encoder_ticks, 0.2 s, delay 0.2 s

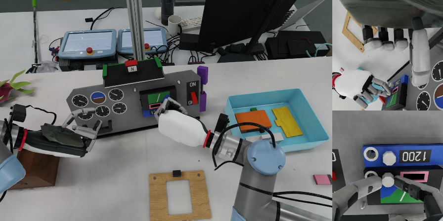R joints 33 -64 94 -174 -85 150, 655 -80 131, 93 16 -34, -17 99 2, 17, tips -8 90 233, -5 129 225, -24 81 150, -42 83 144, -64 89 139. L joints -49 -121 -105 37 135 266, 587 162 178, 75 -65 -14, -39 -26 -88, 31, tips 5 88 231, 2 141 223, 19 91 151, 38 92 152, 53 88 141. Camera 216 -44 794, 53 -4 -85, -6 -100 1
2419,1324,3119,67,1081,3751,17,-8,90,233,-5,129,225,-24,81,150,-42,83,144,-64,89,139,1494,671,851,2471,3587,5071,31,5,88,231,2,141,223,19,91,151,38,92,152,53,88,141

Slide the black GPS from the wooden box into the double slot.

2423,1330,3110,72,1078,3753,0,-8,90,233,-5,129,225,-24,81,150,-42,83,144,-64,89,139,1494,671,851,2471,3587,5071,40,5,88,231,2,141,223,18,91,151,38,92,152,53,88,140
